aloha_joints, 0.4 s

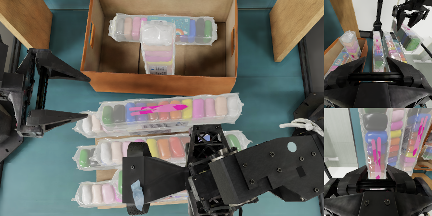R joints 21 12 -26 -2 101 18, -143 -75 292, 2 6 -100, 100 4 2, 39. L joints 1 -42 52 -5 8 2, 2 135 296, 0 -95 -30, -100 -1 5, 64. Camera -157 -17 795, 27 1 -96, 1 -100 -1
[0.009, -0.737, 0.904, -0.079, 0.136, 0.030, 1.00, 0.360, 0.213, -0.448, -0.032, 1.758, 0.311, 0.61]

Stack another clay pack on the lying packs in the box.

[0.013, -0.610, 0.720, -0.010, 0.347, -0.038, 1.00, 0.317, 0.085, -0.331, -0.062, 1.796, 0.319, 0.00]
